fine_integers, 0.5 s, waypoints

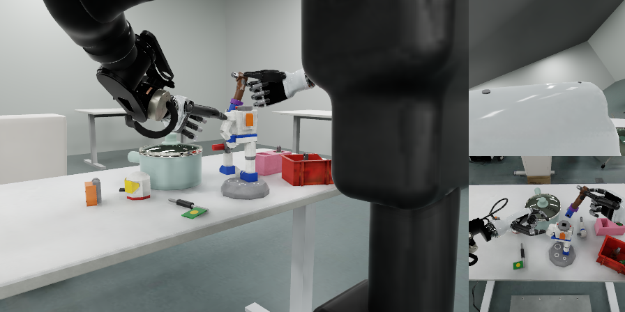R 468 -98 285, 47 74 48, 85 -22 -49, 25, tips -67 134 179, -67 174 195, -65 125 142, -84 131 131, -103 137 119. L 402 30 193, -21 -98 -1, 98 -21 0, 43, tips 38 108 195, 41 182 210, 45 124 155, 66 127 146, 87 134 139. Camera -271 556 254, 75 -64 -18, -65 -76 0
46767,-9777,28456,-11467,-2426,-13862,2510,-6696,13351,17909,-6727,17393,19511,-6525,12496,14246,-8381,13103,13052,-10253,13732,11949,40221,2968,19334,13729,11117,-13625,4281,3780,10777,19521,4058,18223,20956,4549,12431,15463,6628,12730,14566,8688,13413,13934

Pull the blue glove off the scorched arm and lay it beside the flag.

49584,-7760,31750,-10718,-1498,-13222,0,-6696,13346,17912,-6737,17324,19506,-6525,12496,14246,-8381,13103,13052,-10253,13732,11949,45492,1507,25056,16851,12724,-12184,4912,3785,10856,19520,4059,18212,20956,4546,12431,15456,6628,12731,14566,8688,13413,13934
